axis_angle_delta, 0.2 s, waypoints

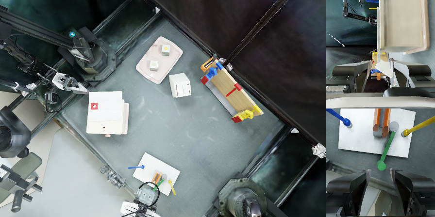R -261 -155 83, 29 2 -96, 39 -91 10, 34. L -122 352 109, 28 -96 -3, -1 3 -100, 32. Camera -29 -15 885, 11 10 -99, 69 -72 0

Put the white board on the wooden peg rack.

right position: 0.0 0.0 0.0; gripper: 3.4
left position: 0.1 0.0 0.2; rotation: -0.95 -0.16 -0.27 0.6; gripper: 3.2
